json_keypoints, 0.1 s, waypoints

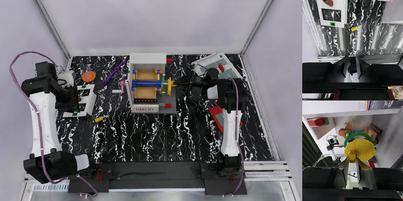R 424 -109 122, 17 98 1, -4 2 -100, 21. L 210 345 245, 36 -9 -93, 2 -99 11, 26. Camera -183 11 959, 52 1 -86, 0 -100 -1
{"right": {"points": [403.2, -227.2, 120.7, 425.0, -109.4, 142.5, 423.2, -108.6, 101.7]}, "left": {"points": [167.3, 355.8, 356.4, 210.5, 321.7, 247.4, 209.8, 367.4, 242.5]}}

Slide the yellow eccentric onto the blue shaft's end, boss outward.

{"right": {"points": [405.3, -225.2, 121.1, 425.8, -107.3, 134.1, 426.4, -106.9, 114.1]}, "left": {"points": [168.3, 355.1, 357.0, 211.5, 321.3, 247.9, 210.9, 366.6, 243.1]}}
